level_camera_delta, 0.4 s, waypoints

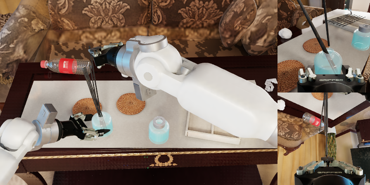R -145 549 688, -60 40 69, -78 -6 -63, 2. L -141 851 666, 71 50 50, 58 0 -82, 68. Camera 886, -2 72 69, 100 2 0

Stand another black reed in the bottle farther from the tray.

R500517501499500500498 L500500500500500500490
